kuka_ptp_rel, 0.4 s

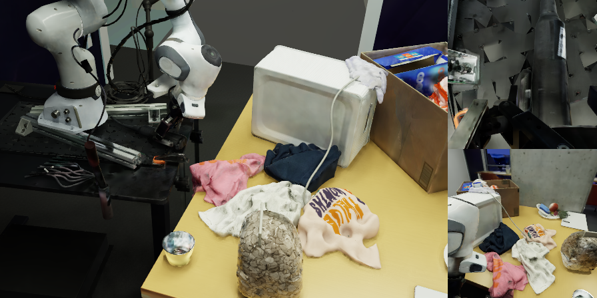R joints -24 13 16 -153 2 137 6, 275 -15 89, -47 16 -87, 28 96 2, 78. Camera 646 -1210 876, -12 82 -57, 99 16 2

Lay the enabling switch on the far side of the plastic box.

PTP_REL {A1 0.11, A2 1.75, A3 -0.27, A4 -0.37, A5 -0.49, A6 1.92, A7 -0.04}
GRIP(78.4)
